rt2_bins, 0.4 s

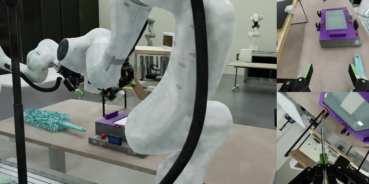R 351 -73 233, 88 -17 -43, -18 73 -66, 5. L 415 179 148, -5 -78 -62, -100 7 0, 86. Camera -639 -652 458, 85 47 -22, 49 -87 0

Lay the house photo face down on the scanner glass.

0 125 122 108 75 151 144 255 128 128 128 128 128 128 1
